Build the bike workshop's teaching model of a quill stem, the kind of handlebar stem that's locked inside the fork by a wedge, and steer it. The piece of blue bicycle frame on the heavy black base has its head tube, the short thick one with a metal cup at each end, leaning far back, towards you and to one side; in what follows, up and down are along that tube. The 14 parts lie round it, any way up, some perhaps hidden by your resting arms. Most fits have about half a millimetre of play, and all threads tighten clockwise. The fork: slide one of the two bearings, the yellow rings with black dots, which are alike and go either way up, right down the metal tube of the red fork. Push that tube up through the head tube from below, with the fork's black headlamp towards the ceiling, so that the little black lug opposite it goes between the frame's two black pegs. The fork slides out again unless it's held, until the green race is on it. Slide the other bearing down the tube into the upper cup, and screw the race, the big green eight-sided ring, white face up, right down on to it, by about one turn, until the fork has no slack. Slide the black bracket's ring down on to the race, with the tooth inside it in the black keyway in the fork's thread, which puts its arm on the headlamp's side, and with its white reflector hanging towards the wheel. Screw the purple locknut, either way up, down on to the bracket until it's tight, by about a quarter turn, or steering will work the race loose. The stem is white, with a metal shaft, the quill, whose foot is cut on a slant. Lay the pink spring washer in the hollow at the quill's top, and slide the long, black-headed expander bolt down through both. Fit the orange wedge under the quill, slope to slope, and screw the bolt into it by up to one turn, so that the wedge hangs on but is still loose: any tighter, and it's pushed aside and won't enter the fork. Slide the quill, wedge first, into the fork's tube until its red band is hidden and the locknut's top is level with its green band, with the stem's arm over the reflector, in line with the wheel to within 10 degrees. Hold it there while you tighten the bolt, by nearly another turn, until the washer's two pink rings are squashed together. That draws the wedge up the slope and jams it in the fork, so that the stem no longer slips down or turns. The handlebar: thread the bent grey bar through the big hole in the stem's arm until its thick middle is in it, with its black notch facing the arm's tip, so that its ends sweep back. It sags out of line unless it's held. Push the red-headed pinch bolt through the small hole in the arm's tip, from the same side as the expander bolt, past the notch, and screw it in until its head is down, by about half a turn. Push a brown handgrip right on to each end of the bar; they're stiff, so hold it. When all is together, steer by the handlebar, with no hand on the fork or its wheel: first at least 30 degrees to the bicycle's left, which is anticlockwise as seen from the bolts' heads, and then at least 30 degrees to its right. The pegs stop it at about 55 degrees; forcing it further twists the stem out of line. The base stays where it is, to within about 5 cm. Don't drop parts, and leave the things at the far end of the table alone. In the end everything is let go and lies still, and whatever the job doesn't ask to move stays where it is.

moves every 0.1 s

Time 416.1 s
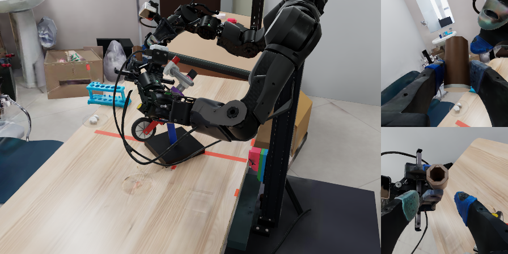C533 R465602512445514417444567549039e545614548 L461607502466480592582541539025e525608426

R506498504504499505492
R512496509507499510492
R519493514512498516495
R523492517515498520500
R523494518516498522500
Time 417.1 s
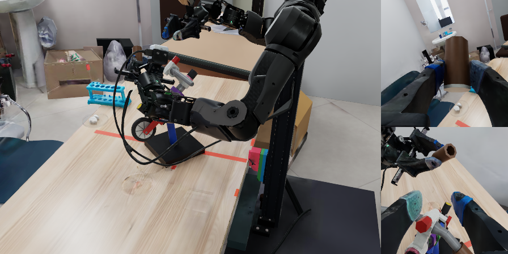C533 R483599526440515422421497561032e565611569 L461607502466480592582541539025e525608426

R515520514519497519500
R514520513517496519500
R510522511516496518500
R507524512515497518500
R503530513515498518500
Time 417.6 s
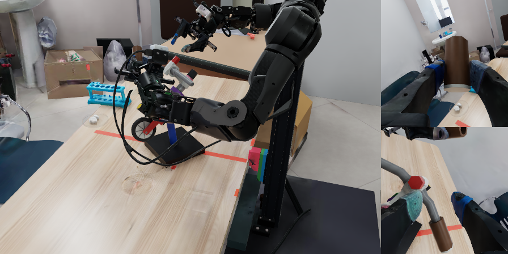C533 R489608531439517423425455549032e574602578 L461607502466480592582541539025e525608426

R500532514515499519500e504496503
R499531512513499516500e500496503
R501530510512498513500
R499519508508499510500
R500516504505499506500
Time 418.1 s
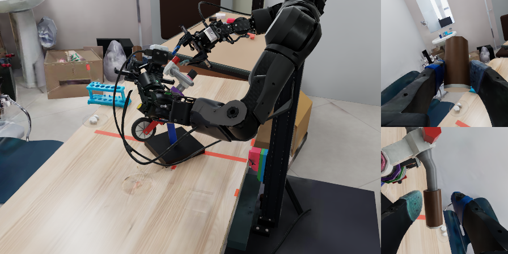C533 R489621537435515425443425534032e575602578 L461607502466480592582541539025e525608426

R500508501502499503500
R500505499
R500502498
R500502499
R501501499
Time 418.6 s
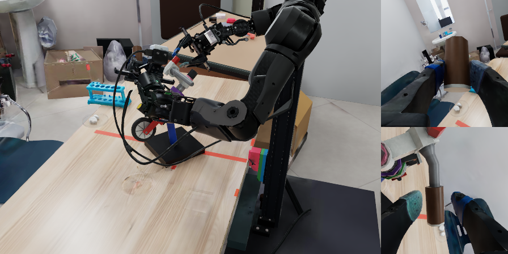C533 R489622537435515425444424534032e574603578 L461607502466480592582541539025e525608426

hold
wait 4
R495502493501500500500
R491504487502500500500
R493503489
R493501492
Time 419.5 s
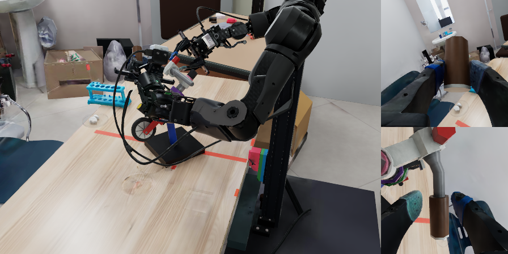C533 R487624533436516425444424532032e572604576 L461607502466480592582541539025e525608426

R492501492
R492501492
R494502495
R495502496
R495502495
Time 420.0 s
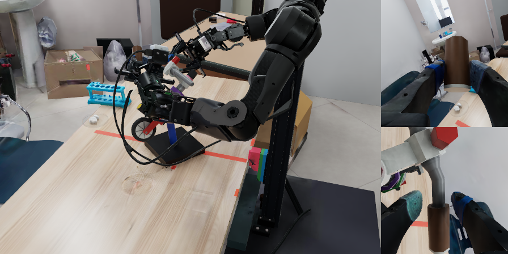C533 R484624529436515425444424532032e569606575 L461607502466480592582541539025e525608426

R494501495
R495501496
R496501497
R497501499501500500469
R498500500501500500469
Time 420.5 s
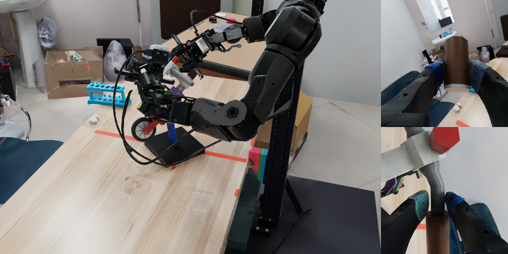C533 R482625528436515425445423532016e567607574 L461607502466480592582541539025e525608426

R499500501500500500483
R500501500500500500487
R500501500500500500487
R500501500500500499487
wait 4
L503515496494498499490
L506531492489496498490
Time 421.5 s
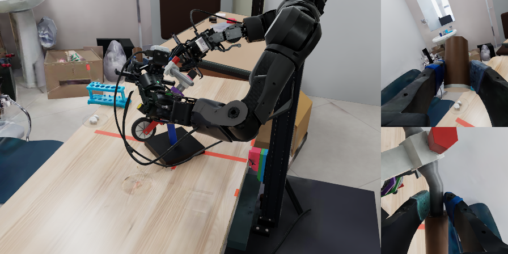C533 R482625528436516425444423532015e567607574 L462610501464484592582543539025e526608425

L510550486482495497490
L514561483478495496490
L519562479477494496490
L523560477477495496490
L529555474477496498490
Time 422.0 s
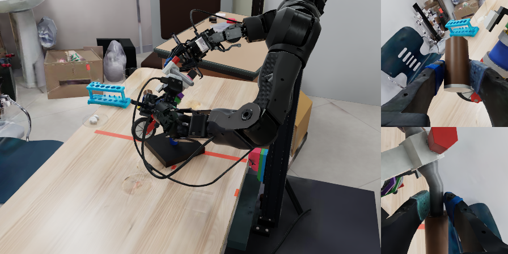C533 R482625528436516425444423532015e567607574 L470637491455520587580552530025e533604417

L532552470477496499490
L535540468478495503490
L535529467479494508490
L525506474483491513490
L515490481487488516490
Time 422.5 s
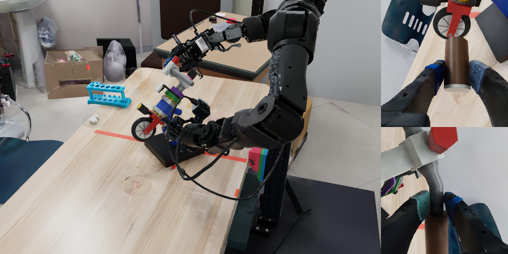C533 R482625528436516425444423532015e567607574 L482651476442541570570569518025e540596409

L516478492493484517490e516494494
L522478499497481515490e521507499
L537477513503484510490
L547476523505489507490
L548468527504493508490
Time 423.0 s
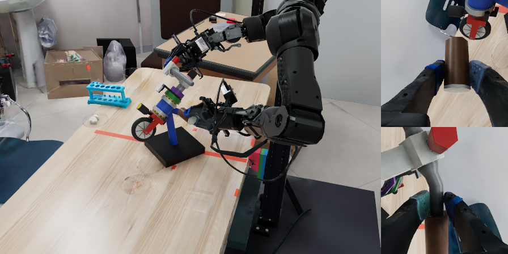C533 R482625528436516425444423532015e567607574 L498636479415523547540587528025e552600410

L541460523502493510490e548521515
L522469518501494507490e540518515
L505483511500494502490
L497489507499497503490
L497490506501498503490
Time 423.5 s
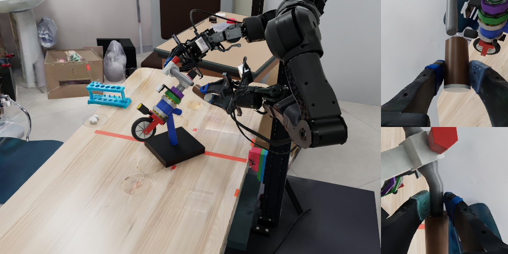C533 R482625528436516425444423532015e567607574 L506625487410514541529591530025e564608416

L499496503
L500498502
hold
hold
hold
L497497501499501500490
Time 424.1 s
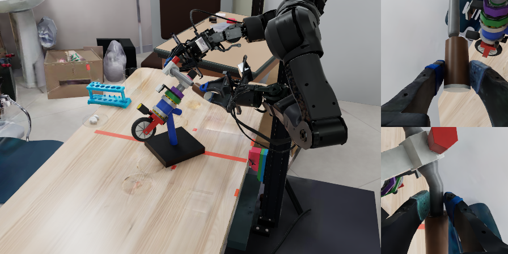C533 R482625528436516425444423532015e567607574 L505624488410514541528591531025e565609417

L494496502
L494496502
L497498500
hold
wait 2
L500499501499499499490
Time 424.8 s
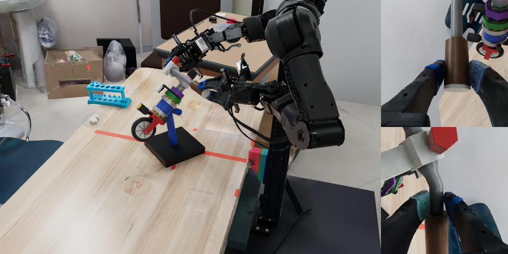C533 R482625528436516425444423532015e567607574 L504623489410515542528591530025e564609417

L501498502
L500498504
L498499504
L497500505
L496500506
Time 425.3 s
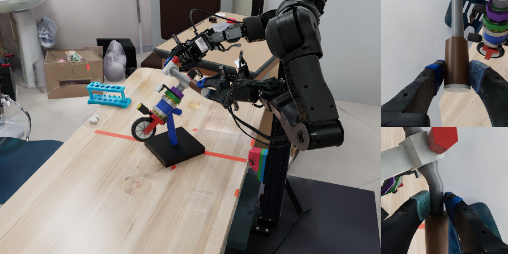C533 R482625528435516425444423532015e567607574 L503623490410515540529591529025e564611419

L497499505
R501500498 L500500500
R502500498 L500500500500500500490
R502500497
R501501498
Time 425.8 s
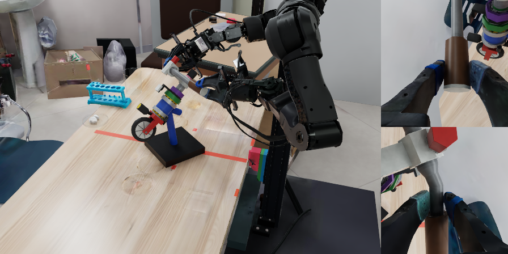C533 R481625529435516426444423532015e567607574 L503623490410516540529591529025e564612420

R501500498
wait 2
L502500498
L504500496
L504500496
L504501496
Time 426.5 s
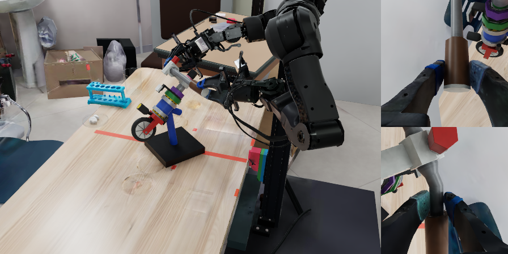C533 R482625528436516425444423532015e567607574 L504623489410516540529591529025e565611419

L504501496
L503501497
L501501498
hold
hold
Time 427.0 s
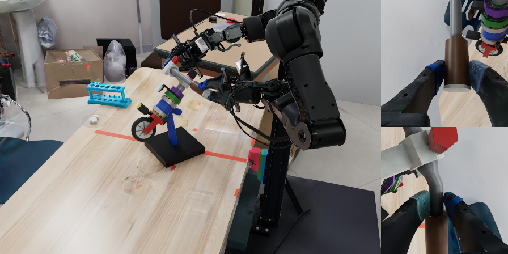C533 R482625528436516425444423532015e567607574 L505623488410516540529591529025e565610418

hold
L499500501501501501490
L498501503502502502490
L497501503
L496501502
L495499504
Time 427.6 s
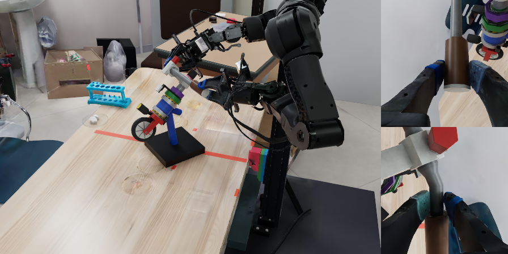C533 R482625528436516425444423532015e567607574 L504623489410513542528591530025e564610418

L495499506
L496499505
L496499505
L495499506
L496498506
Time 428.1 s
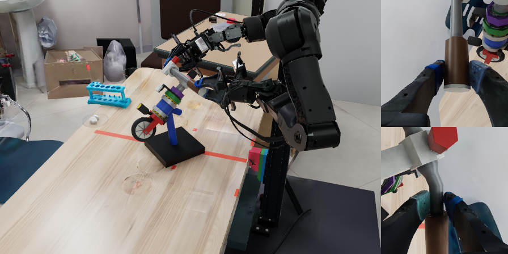C533 R482625528436516425444423532015e567607574 L502623491410514542528591530025e563613420

L496498506
L495498507
L496498506
L498499503
L499499502
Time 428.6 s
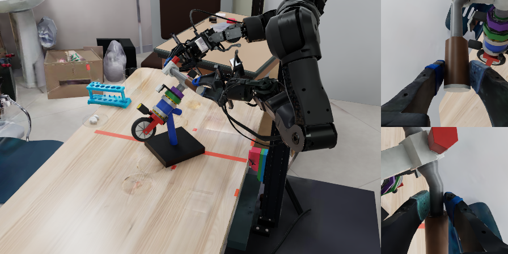C533 R482625528436516425444423532015e567607574 L500623493410514542528591530025e563614422

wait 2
L498499503
L496500505501501500490
L496500505
L496499505
L495499506500501501490
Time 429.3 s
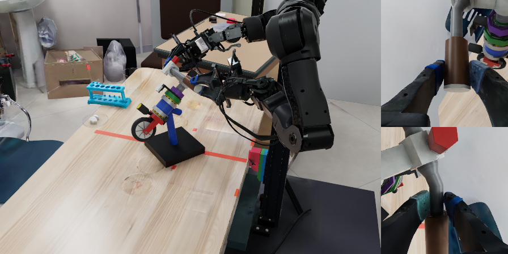C533 R482625528436516425444423532015e567607574 L499623495410513542528591531025e562616424

L496499505
L496499505
L495499506
L496499506
L496499506
